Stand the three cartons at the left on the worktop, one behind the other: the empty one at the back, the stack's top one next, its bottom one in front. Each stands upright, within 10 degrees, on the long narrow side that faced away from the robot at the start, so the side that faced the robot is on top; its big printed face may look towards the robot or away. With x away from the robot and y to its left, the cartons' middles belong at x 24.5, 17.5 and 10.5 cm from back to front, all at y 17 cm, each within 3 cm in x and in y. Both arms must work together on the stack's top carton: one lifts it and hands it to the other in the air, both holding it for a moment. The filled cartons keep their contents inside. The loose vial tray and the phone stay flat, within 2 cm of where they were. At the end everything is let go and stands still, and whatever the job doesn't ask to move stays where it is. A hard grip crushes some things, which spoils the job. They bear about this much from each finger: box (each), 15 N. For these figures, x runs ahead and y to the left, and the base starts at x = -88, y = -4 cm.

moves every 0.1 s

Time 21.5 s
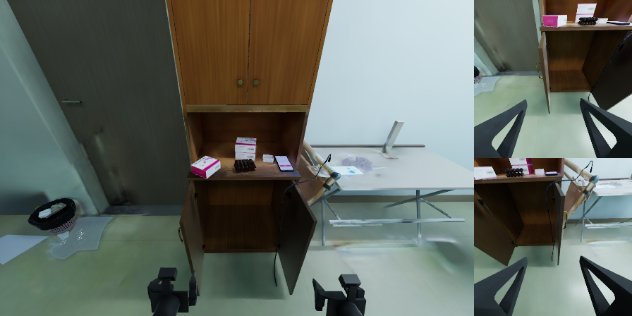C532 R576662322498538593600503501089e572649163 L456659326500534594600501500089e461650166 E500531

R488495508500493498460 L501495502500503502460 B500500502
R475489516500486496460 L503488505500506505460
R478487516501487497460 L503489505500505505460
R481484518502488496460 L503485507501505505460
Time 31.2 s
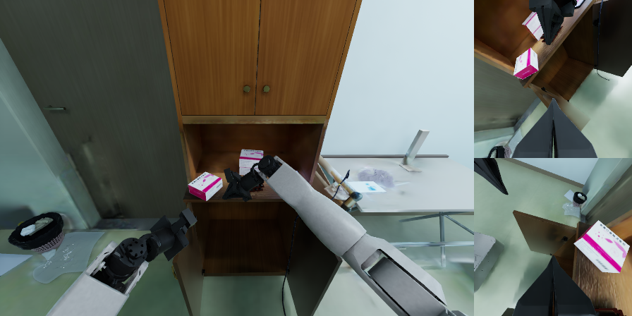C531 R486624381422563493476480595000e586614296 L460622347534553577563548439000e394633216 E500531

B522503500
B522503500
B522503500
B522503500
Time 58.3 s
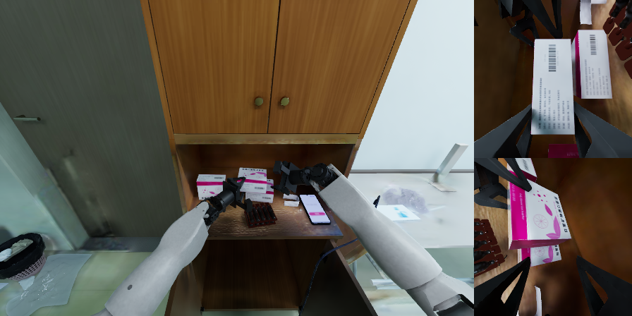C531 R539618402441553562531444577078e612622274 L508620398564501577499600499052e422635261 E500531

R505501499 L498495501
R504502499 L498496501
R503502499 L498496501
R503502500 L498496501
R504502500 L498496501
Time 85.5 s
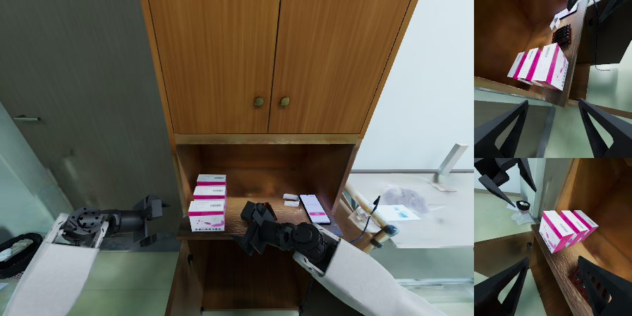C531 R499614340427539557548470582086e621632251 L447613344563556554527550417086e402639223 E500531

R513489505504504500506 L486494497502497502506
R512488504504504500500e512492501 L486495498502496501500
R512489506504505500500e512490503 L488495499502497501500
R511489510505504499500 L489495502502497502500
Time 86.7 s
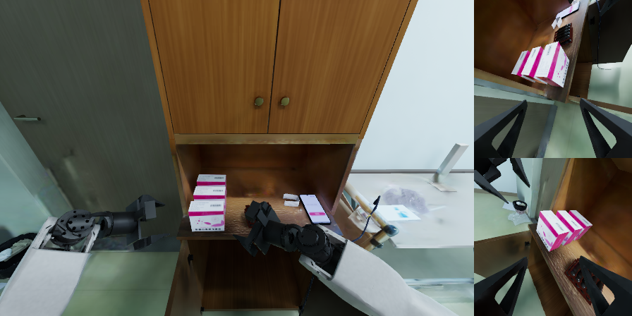C531 R502612340429538560551469580088e625630250 L444611343561556557528552419088e401639220 E500531

hold
hold
hold
hold
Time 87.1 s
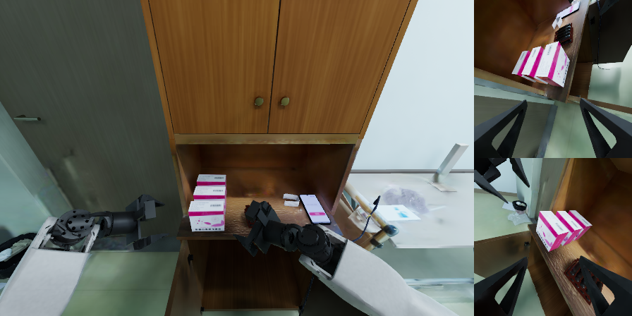C531 R502612340429537560551468580088e625630250 L444611343561555557528552419088e401638220 E500531

hold
hold
hold
hold
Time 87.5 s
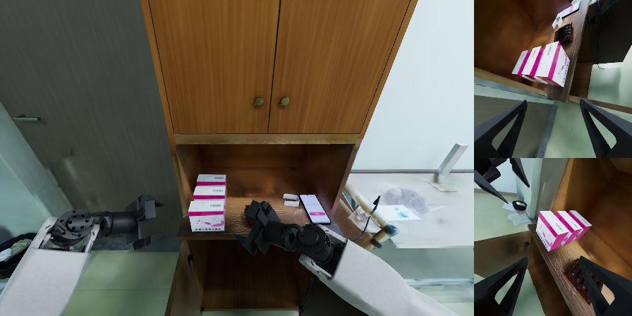C531 R502612340429537560551468580088e625630250 L444611343561555557528552419088e401638220 E500531

hold
hold
hold
hold
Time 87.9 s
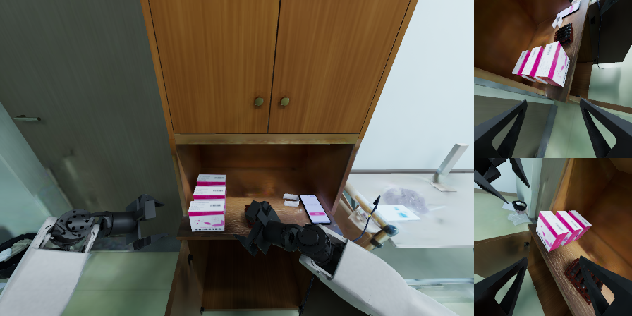C531 R502612340429537560551468580088e625630250 L444611343561555557528552419088e401638220 E500531

done
